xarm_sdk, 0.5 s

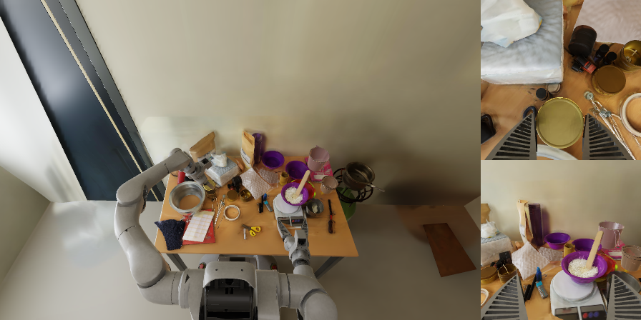R 355 -263 237, 93 0 -37, 0 -100 0, 119. L 630 180 124, 23 -23 -94, -71 -71 0, 68. Camera -124 -30 1293, 63 2 -78, 2 -100 0
right.set_servo_cartesian([355.0, -262.7, 236.7, 179.9, -68.0, -0.1])
right.set_gripper_position(841)
left.set_servo_cartesian([630.3, 180.0, 123.6, 179.9, -19.1, -44.9])
left.set_gripper_position(484)

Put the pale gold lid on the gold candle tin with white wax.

left.set_servo_cartesian([630.6, 178.7, 118.6, 179.8, -19.1, -44.9])
left.set_gripper_position(450)
